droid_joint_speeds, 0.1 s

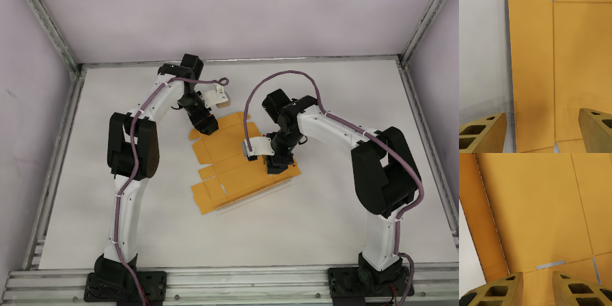R joints 30 112 83 -56 -19 -68, 304 -69 64, -10 32 -94, 99 15 -5, 20. L joints -17 141 124 -64 19 47, 470 100 37, 3 -36 -93, -92 -39 12, 53. Camera -141 21 943, 49 2 -87, -1 -100 -3

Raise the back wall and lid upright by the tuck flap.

[-0.27, 0.36, -0.08, 0.17, -0.66, -0.59, 0.79, 0.00, 0.00, 0.00, 0.00, 0.00, 0.00, 0.42]
